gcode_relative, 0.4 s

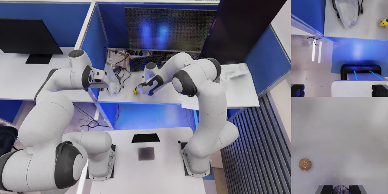R 483 -39 51, -1 -3 -100, 36 -93 3, 17. L 319 314 327, -5 0 -100, 0 -100 0, 78. Camera -186 16 1115, 49 -1 -87, -3 -100 -1

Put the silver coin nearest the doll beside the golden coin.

T1 G91 G1 X-1.6 Y-2.1 Z-15.2 A-0.1 B0.0 C5.3 S13.5
